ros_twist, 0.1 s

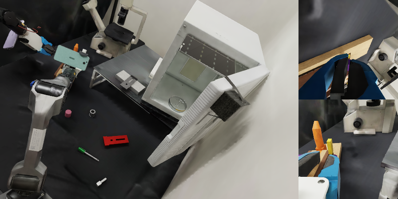R 583 93 105, 85 45 -28, 45 -89 -7, 19. L 541 236 92, 67 -13 -73, 69 46 55, 0. Camera -174 -509 867, 74 13 -66, 47 -80 37

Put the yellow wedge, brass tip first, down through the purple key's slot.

right_twist: {linear: {x: 0.007, y: 0.002, z: -0.001}, angular: {x: 0.00, y: -0.01, z: -0.04}}
right_gripper: {position: 0.019}
left_twist: {linear: {x: 0.000, y: 0.000, z: 0.000}, angular: {x: 0.00, y: 0.00, z: 0.00}}
left_gripper: {position: 0.000}
